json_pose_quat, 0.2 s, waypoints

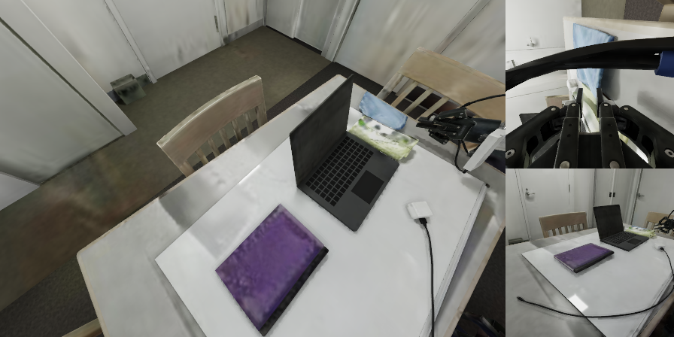R 583 -548 62, 90 10 -41, -41 -3 -91, 20. Camera 655 194 544, 34 -29 -89, -65 -76 0
{"arm": {"position": [0.583, -0.548, 0.062], "rotation": [0.407, -0.623, 0.564, -0.358], "gripper": 0.020}}

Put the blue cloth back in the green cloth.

{"arm": {"position": [0.603, -0.552, 0.046], "rotation": [0.333, -0.659, 0.602, -0.304], "gripper": 0.049}}
